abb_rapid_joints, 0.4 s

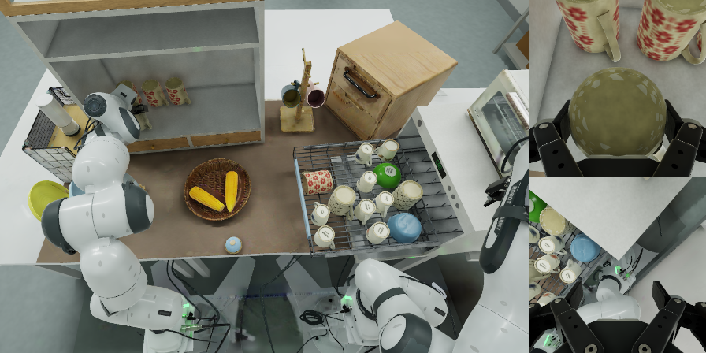R joints -34 -46 -10 -115 -9 69 4, 137 -585 431, -1 0 -100, -73 -68 1, 88. L joints -13 16 23 -110 -24 162 20, 741 525 191, 62 9 -78, 15 -99 0, 80. Camera -89 18 1090, 49 -2 -87, -5 -100 0
T_ROB_R: MoveAbsJ [-33.8,-46.4,-10.5,-115.3,-8.9,68.7,3.8], vmax, fine, tool0;
T_ROB_R: g_MoveTo 87.9;
T_ROB_L: MoveAbsJ [-13.5,15.6,22.8,-109.7,-24.3,161.5,20.2], vmax, fine, tool0;
T_ROB_L: g_MoveTo 80.3;

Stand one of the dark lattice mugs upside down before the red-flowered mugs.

T_ROB_R: g_MoveTo 88.0;
T_ROB_L: MoveAbsJ [-12.0,18.5,21.7,-107.6,-26.5,163.0,21.5], vmax, fine, tool0;
T_ROB_L: g_MoveTo 39.4;
